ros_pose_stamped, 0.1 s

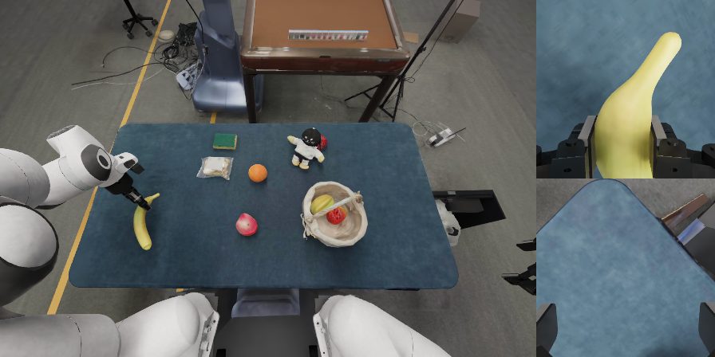R 164 -564 323, 0 0 -100, -73 68 0, 85. L 359 447 98, -30 -21 -93, -50 -80 34, 29. Camera 133 -16 848, 41 2 -91, 1 -100 -1
right_pose: {position: {x: 0.1642, y: -0.5644, z: 0.3228}, orientation: {x: 0.401, y: -0.916, z: -0.002, w: 0.001}}
right_gripper: {position: 0.0849}
left_pose: {position: {x: 0.3588, y: 0.4475, z: 0.0983}, orientation: {x: 0.941, y: -0.281, z: -0.116, w: 0.145}}
left_gripper: {position: 0.0286}

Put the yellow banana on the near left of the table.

right_pose: {position: {x: 0.1641, y: -0.5645, z: 0.3228}, orientation: {x: 0.401, y: -0.916, z: -0.002, w: 0.001}}
left_pose: {position: {x: 0.3674, y: 0.4606, z: 0.0399}, orientation: {x: 0.941, y: -0.277, z: -0.135, w: 0.138}}
left_gripper: {position: 0.0000}
